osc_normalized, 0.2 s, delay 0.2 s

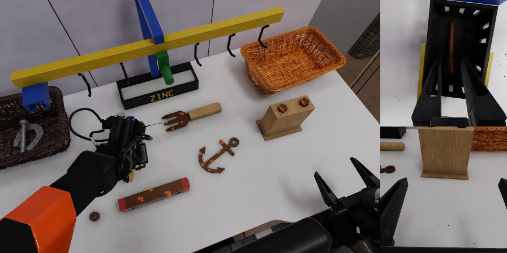R 127 -330 110, 100 0 -7, 0 -100 1, 97. L 371 127 33, 49 -5 -87, -17 -99 -3, 21. Camera 89 50 655, 43 -16 -89, -34 -94 0

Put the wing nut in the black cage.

[0.000, 0.000, 0.000, 0.000, 0.000, 0.000, -1.00, -0.030, 0.013, 0.122, -0.002, 0.016, 0.024, 0.60]
